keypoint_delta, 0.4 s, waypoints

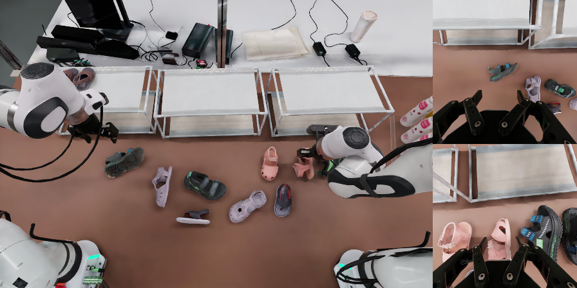R 396 924 414, 0 96 30, 100 1 -3, 72. L -421 759 401, 0 100 0, 100 0 0, 85. Camera 1012, 0 89 46, 100 0 0

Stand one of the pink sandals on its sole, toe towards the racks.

R497543522494501497502503495 L500500500505500500496500500
